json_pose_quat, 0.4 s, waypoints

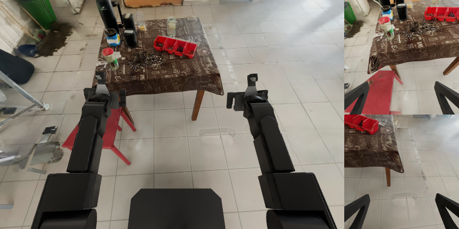R 612 -267 188, 83 -8 -55, -2 -99 13, 99. L 617 282 203, 86 10 -51, 4 -99 -13, 99. Base. Camera 219 25 704, 50 0 -87, 0 -100 0
{"right": {"position": [0.612, -0.267, 0.188], "rotation": [0.061, 0.880, 0.023, 0.470], "gripper": 0.099}, "left": {"position": [0.617, 0.282, 0.203], "rotation": [0.067, -0.867, 0.018, -0.493], "gripper": 0.099}, "base": [0.000, 0.000, 0.000]}

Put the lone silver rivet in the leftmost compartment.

{"base": [0.019, -0.005, 0.000]}
